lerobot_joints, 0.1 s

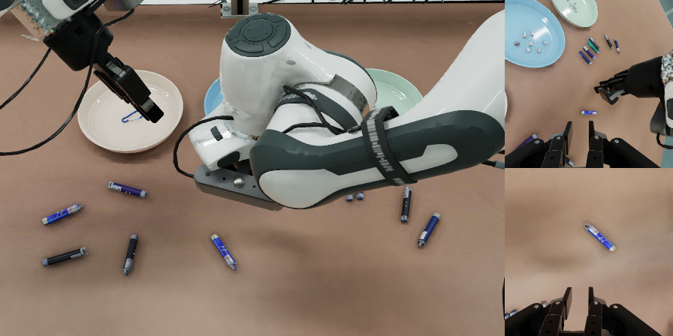R joints 25 38 27 -98 -25 131 -99, 449 -21 91, 3 0 -100, 30 95 0, 25. L joints 6 27 -34 -104 -29 121 41, 519 136 213, -27 -58 -77, -67 -46 58, 25. Camera -8 -2 854, 55 -1 -83, -1 -100 1
{"right_j1.pos": 24.6, "right_j2.pos": 38.0, "right_j3.pos": 27.4, "right_j4.pos": -97.6, "right_j5.pos": -25.1, "right_j6.pos": 131.2, "right_j7.pos": -99.0, "right_grip.pos": 29, "left_j1.pos": 5.7, "left_j2.pos": 27.2, "left_j3.pos": -33.6, "left_j4.pos": -103.5, "left_j5.pos": -29.1, "left_j6.pos": 121.4, "left_j7.pos": 41.2, "left_grip.pos": 28}

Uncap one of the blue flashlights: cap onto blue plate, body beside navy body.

{"right_j1.pos": 23.4, "right_j2.pos": 40.2, "right_j3.pos": 30.8, "right_j4.pos": -95.2, "right_j5.pos": -26.4, "right_j6.pos": 129.1, "right_j7.pos": -112.6, "right_grip.pos": 29, "left_j1.pos": 5.8, "left_j2.pos": 27.3, "left_j3.pos": -33.5, "left_j4.pos": -103.5, "left_j5.pos": -29.1, "left_j6.pos": 121.3, "left_j7.pos": 41.4, "left_grip.pos": 28}
